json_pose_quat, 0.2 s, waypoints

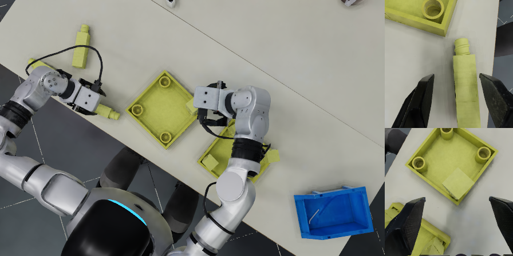R 329 7 151, -29 49 -82, 89 46 -4, 71. L 182 258 58, 8 -53 -85, -99 -13 -1, 51. Camera 228 -22 1043, 4 3 -100, 55 -83 0
{"right": {"position": [0.329, 0.007, 0.151], "rotation": [0.265, -0.500, -0.813, -0.139], "gripper": 0.071}, "left": {"position": [0.182, 0.258, 0.058], "rotation": [0.180, 0.723, -0.633, 0.212], "gripper": 0.051}}

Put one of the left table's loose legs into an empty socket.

{"right": {"position": [0.331, 0.007, 0.155], "rotation": [0.263, -0.501, -0.812, -0.145], "gripper": 0.072}, "left": {"position": [0.186, 0.303, 0.062], "rotation": [0.129, 0.730, -0.650, 0.164], "gripper": 0.050}}
